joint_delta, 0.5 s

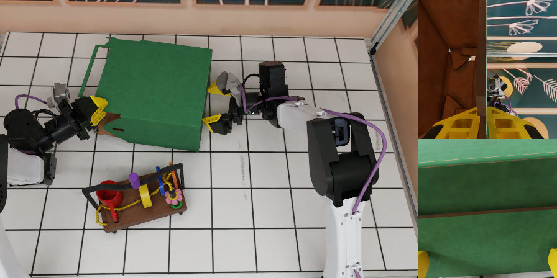R joints 14 137 89 4 -62 -38, 491 -58 56, 16 93 -33, 98 -18 -4, 92. L joints 4 122 47 76 57 -90, 451 199 124, 60 -80 0, 0 0 100, 3. Camera 1 -4 859, 44 -5 -90, -3 -100 5

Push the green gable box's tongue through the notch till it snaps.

R503498504510498500501 L500500500500498500497
